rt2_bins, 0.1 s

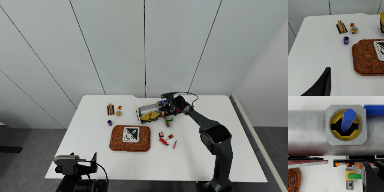R 464 -128 170, 41 10 -90, 25 -97 1, 9. L 110 316 311, 86 4 -52, 2 -100 -5, 100. Camera -60 24 955, 63 2 -77, 1 -100 -2

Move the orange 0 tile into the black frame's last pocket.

0 131 118 132 128 125 127 255 128 128 128 128 128 128 0
